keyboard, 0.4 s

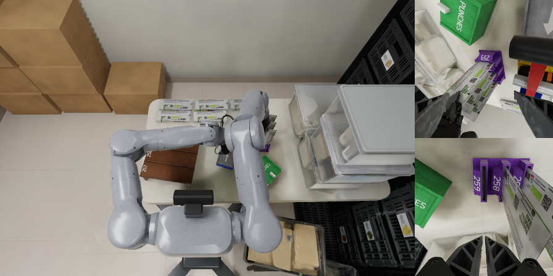R 315 1012 595, 42 91 -3, 16 -4 99, 2. L 162 964 518, 63 73 28, -77 52 37, 74. Camera 1212, 0 88 48, 100 -1 0

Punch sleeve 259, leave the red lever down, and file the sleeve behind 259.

R> z30
